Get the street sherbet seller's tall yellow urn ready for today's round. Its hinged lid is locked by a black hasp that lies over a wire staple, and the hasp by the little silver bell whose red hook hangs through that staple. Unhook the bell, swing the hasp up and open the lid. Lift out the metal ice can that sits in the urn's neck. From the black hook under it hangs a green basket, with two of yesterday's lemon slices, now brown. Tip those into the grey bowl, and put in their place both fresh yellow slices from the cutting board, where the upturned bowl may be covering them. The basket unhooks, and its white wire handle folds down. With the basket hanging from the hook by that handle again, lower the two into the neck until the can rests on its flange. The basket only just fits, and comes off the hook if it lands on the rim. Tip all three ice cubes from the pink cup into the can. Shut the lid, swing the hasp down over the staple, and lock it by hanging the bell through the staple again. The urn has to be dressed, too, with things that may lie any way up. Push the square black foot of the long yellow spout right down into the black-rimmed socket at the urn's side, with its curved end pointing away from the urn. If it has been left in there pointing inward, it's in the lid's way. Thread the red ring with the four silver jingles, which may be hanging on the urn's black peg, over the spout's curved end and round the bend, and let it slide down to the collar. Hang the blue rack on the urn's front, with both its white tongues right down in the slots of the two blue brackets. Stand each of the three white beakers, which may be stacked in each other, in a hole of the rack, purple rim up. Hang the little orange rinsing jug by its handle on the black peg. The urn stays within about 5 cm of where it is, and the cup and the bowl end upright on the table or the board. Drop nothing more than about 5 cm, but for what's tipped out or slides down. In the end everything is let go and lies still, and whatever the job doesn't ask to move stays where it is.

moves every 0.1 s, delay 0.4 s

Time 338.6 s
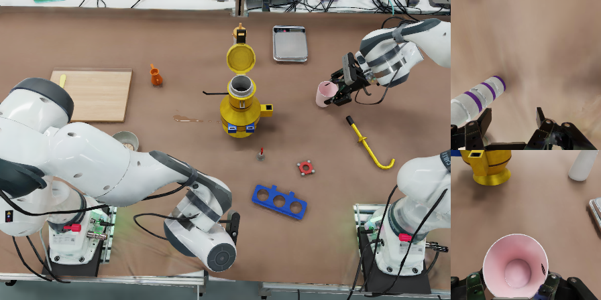C564 R594776446435576504503497600071e653636368 L475768322476584549485546413068e414626319

R500499497
R500499497
R500500498
R499499499
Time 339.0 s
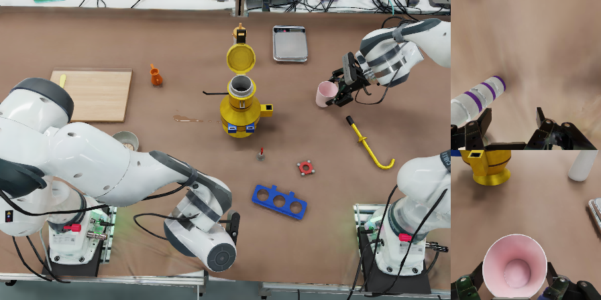C564 R594775446435576505503496600084e653636368 L475768322476584549485546413068e414626319

hold
R511484499
R524470498
R527452497493501501500
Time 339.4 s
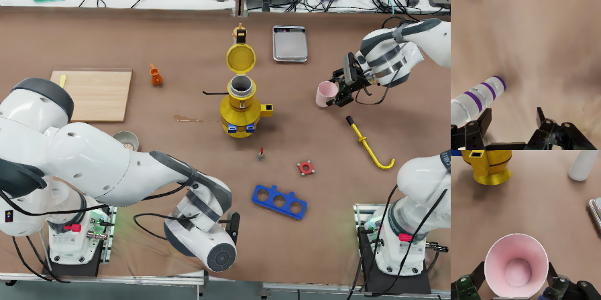C564 R594775445435576504503497600084e653635367 L475768322476584549485546413068e414626319

R526441496486503501500
R518437495479504501500
R509438499476505501500
R504441502475506501500
R503445505474506502500
